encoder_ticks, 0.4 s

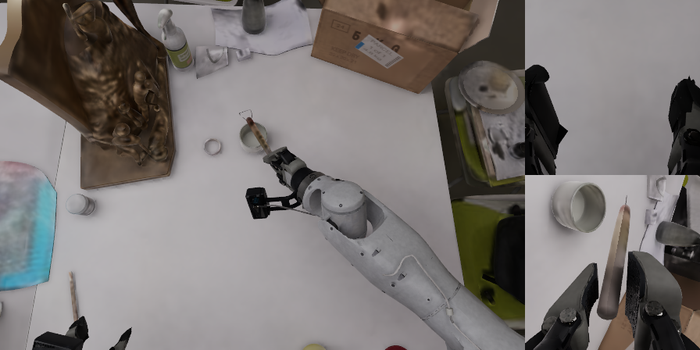R joints 1 -88 -12 -42 -73 -25 9, 682 66 224, 61 49 -62, 60 22 77, 19. L joints -37 46 39 -131 26 -10 -39, 329 418 242, 75 -16 -64, -22 -98 0, 80. Camera 461 99 940, 25 -1 -97, -3 -100 0
2059,1047,1915,1574,1223,1768,2149,19,1631,2569,2496,552,2342,1931,1600,80

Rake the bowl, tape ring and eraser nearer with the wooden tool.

2032,976,1900,1695,1220,1731,2113,0,1631,2569,2496,552,2342,1931,1600,80
